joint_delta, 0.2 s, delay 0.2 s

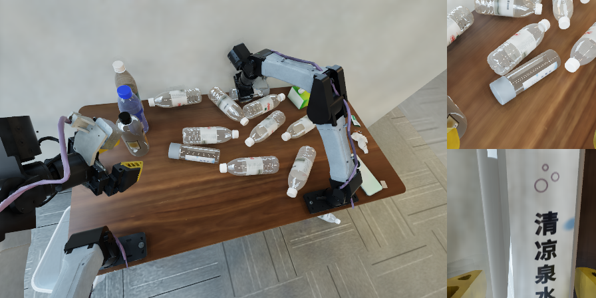R joints 26 140 120 -52 16 111, 509 -168 48, 38 -12 -92, -92 -7 -38, 52. L joints 1 40 53 -64 46 37, 165 249 269, 46 -71 -53, -82 -57 6, 79. Camera -69 145 687, 43 -23 -87, -24 -96 13

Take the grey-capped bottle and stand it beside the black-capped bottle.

R498518508499509495482 L500501500500500501501
